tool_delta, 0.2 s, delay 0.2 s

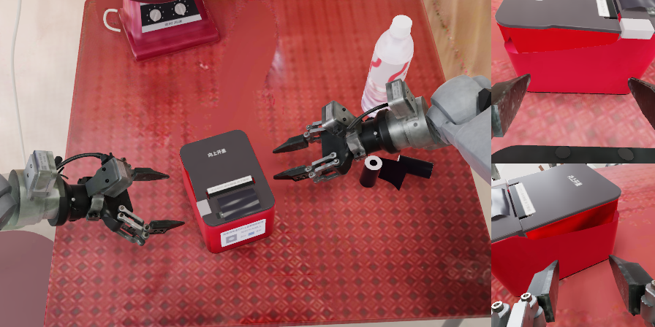R 56 844 531, -87 50 0, 0 0 100, 48. L -113 845 464, 82 50 29, 33 0 -94, 87. Camera 914, 0 85 53, 100 0 0

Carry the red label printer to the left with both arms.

R501492519501500500452 L498500515500500500501
